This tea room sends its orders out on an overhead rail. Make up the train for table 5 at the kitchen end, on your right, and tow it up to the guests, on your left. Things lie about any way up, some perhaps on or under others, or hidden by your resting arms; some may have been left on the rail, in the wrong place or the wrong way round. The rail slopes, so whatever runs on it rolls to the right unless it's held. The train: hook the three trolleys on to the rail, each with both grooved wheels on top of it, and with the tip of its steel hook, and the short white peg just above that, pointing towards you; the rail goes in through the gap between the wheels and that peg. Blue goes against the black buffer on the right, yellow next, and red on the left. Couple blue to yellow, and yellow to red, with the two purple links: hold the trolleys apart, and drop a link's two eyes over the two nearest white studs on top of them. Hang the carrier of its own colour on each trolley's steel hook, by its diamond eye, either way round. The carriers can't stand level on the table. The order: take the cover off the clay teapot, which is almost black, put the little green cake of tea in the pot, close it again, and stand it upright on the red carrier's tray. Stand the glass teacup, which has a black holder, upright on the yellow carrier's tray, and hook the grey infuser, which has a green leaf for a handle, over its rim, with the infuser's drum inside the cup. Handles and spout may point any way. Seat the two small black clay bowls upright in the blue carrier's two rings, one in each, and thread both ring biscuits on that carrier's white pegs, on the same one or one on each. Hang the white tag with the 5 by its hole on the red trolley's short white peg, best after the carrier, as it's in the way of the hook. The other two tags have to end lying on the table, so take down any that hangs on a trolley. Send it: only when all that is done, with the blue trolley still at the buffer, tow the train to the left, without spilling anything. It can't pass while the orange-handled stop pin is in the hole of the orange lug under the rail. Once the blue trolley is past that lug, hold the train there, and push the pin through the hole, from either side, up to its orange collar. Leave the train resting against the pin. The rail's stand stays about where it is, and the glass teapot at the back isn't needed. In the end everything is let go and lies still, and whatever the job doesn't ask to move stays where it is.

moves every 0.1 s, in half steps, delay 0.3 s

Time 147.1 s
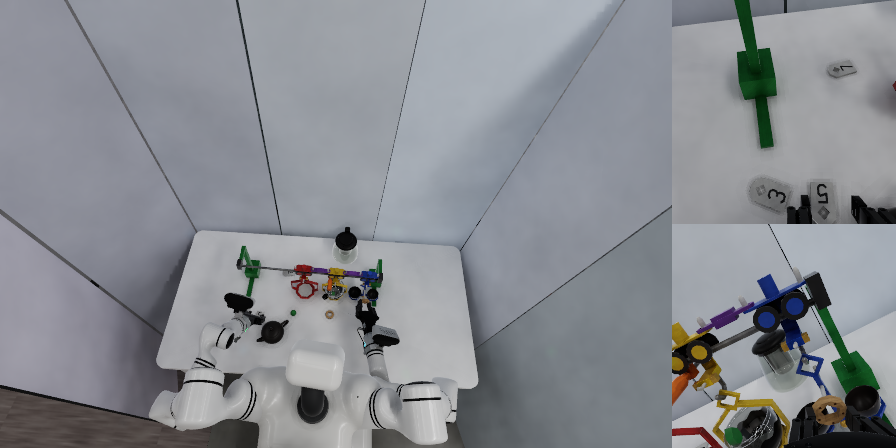C557 R537829370492530595588546492032e579768275 L434842364513586549596500474039e405768273

R501498508
R502500516500500502490
R501504522499500504490
R503504525e487508494
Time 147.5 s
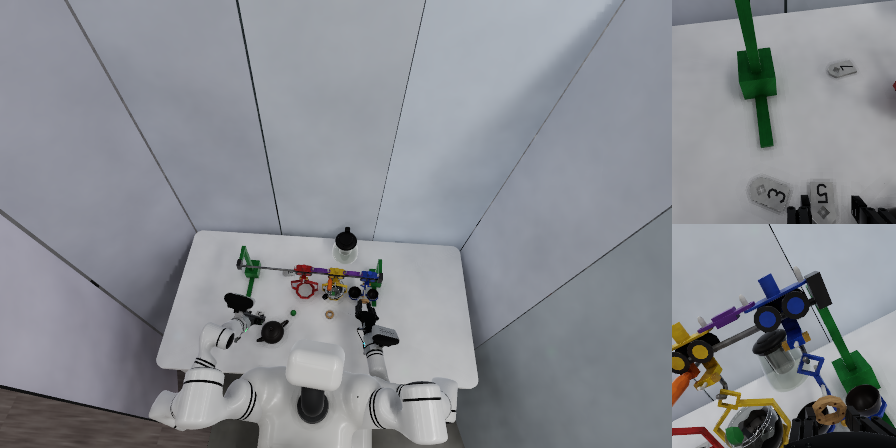C557 R537829370492530595588547493032e579768276 L434842363513586549597500474039e405768273

R501504524500502502490e485508492 L503514506
R502510516 L504526513
R500506512 L503520506
R500502512 L503516506
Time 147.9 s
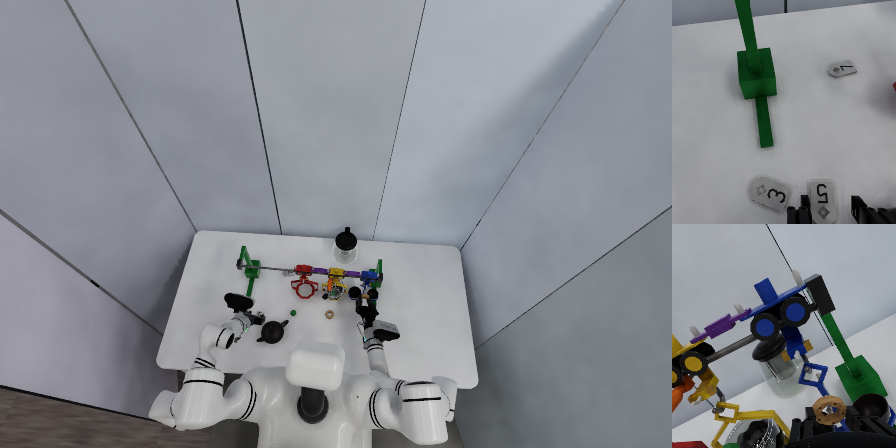C557 R538829375492530595587548492032e577768277 L435843364513586549597500474039e405769274

R501504510 L503518508
R503502510 L503520508
R501502508 L503516508
R501502506 L503514506
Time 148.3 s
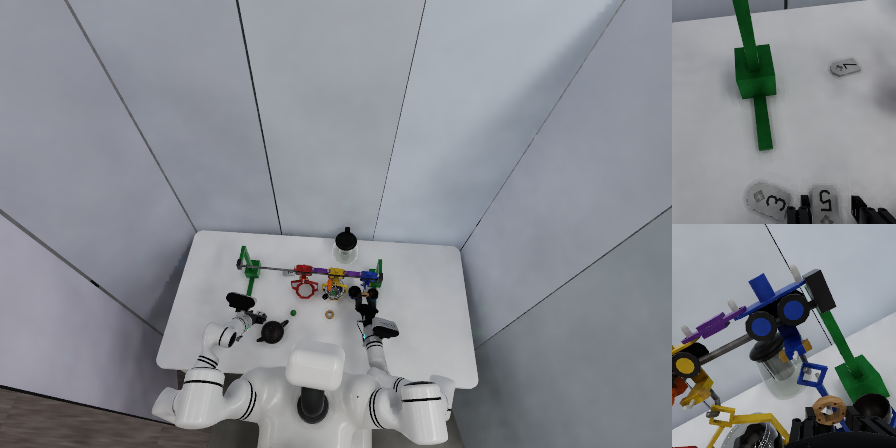C557 R538830377492530595587549492032e576769277 L435846366513586549597500474039e406769275

R501502504 L504508503
R503502506 L502508502
R503504508e492504497 L501510504e494496511
R501504508e492504497 L501512504e492496513
